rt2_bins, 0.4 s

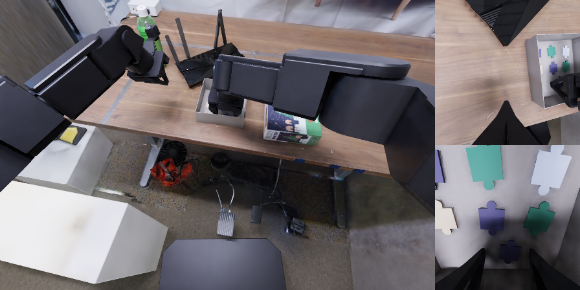R 622 -5 15, -1 1 -100, -17 -98 -1, 52. L 667 174 117, 30 -34 -89, -29 -92 26, 0. Base. Camera 219 24 516, 50 0 -87, -1 -100 0

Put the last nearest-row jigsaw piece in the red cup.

0 128 120 129 128 129 127 208 128 128 128 128 128 128 255 128 128 128
